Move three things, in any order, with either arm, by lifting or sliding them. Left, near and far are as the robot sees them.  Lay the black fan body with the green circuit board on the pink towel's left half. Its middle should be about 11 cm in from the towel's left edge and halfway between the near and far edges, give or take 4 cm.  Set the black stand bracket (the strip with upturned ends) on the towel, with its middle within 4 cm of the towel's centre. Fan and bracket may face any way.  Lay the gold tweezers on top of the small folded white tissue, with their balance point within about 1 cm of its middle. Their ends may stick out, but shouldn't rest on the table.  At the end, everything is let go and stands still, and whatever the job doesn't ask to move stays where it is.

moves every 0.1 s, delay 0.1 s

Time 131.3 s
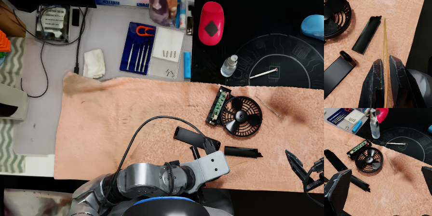C580 R569698271462558572590505543083e574691204 L534732257574565516532487406006e463714241

hold
hold
hold
L499500508501496500495e501500500
L496499532503486500495e501499502
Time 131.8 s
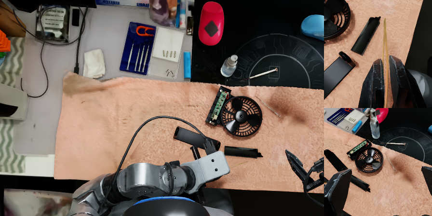C580 R569698271462558572590505543083e574691204 L535732257574565516532487406006e463714242

L488496565505472499495e501498504
L473494596506457498495e501497506
L450493615507445498495e500497507
L423493622507436499495e500496508
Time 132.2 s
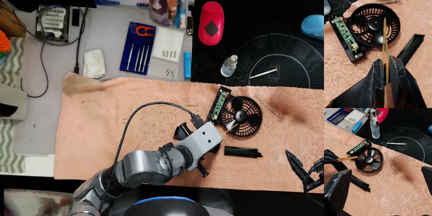C580 R569698271462558572590505543083e574691204 L529731280564562544562491422006e464714243

L397495613505431500495e500496509
L379499593502429500495e499495509
L371505565498431500495e499495509
L376510537496436500495e499496508
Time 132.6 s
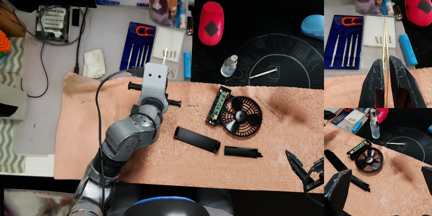C580 R569698271462558572590505543083e574691204 L494730316510560580599494492006e464712246

L393513514494445500495e499496506
L417512500494457501495e499497505
L447508496496473501495e499498504
L473502498499487502495e499498502
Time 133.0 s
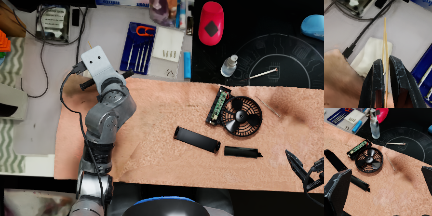C580 R569698271462558572590505543083e574691204 L460735320463566566585496552006e464711248

L490497501500495502495
L496496502
L497495502
L497495502
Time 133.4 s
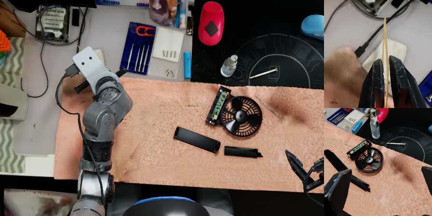C580 R569698271462558572590505543083e574691204 L457736319459567562581496558006e464711248

L498495503
L499496503
L499498501
hold
